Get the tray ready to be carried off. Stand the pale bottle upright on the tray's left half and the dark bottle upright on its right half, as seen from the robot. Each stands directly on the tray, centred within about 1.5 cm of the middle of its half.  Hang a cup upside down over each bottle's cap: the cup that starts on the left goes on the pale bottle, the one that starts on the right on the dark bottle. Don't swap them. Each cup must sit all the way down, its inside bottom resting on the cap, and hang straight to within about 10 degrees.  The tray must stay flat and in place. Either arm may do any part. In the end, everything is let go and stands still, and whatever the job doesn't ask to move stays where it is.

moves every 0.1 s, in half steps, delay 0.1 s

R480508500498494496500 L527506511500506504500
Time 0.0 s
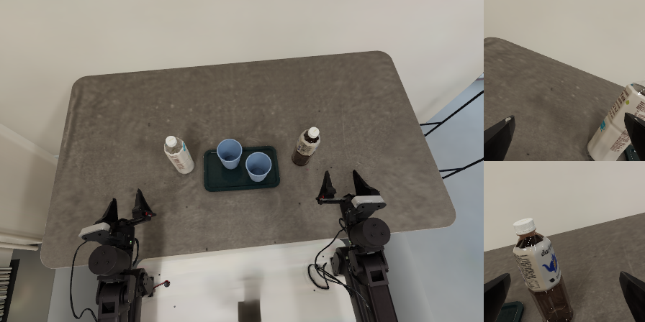C568 R567672313489506599597524509088 L417675296487512598591463517088

R460516500497486494500 L554514521499512510500
R450522499495484489500 L566516529499514512500
R470512499499490492500 L536506518501506510500
R472512499499490492500 L538502520505506511500
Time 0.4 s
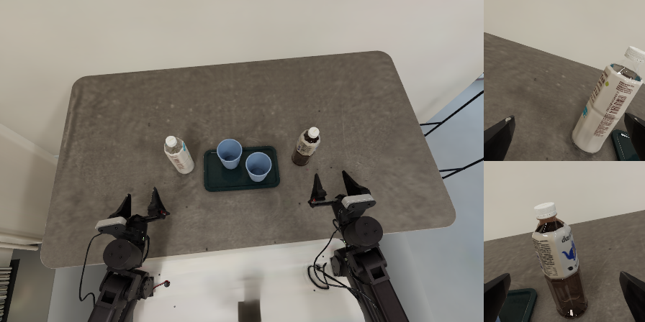C568 R559675313481509598596521517088 L427678300495514599594467509088

R462514500499488492500 L552508525503510512500
R450520499497482490500 L568512529503514514500
R470510501501490492500 L542498518505508509500
R470508501501490492500 L542496518507508507500
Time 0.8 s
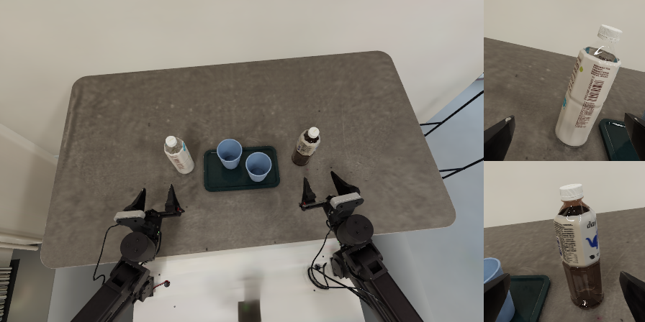C568 R552678313472512595595517525088 L437681304502515599597475502088

R460512500501486490500 L554506523503512510500
R450516499499482490500 L570510529503516512500
R468506499503490494500 L544498520505510507500
R468504499503490494500 L546492521508510505500
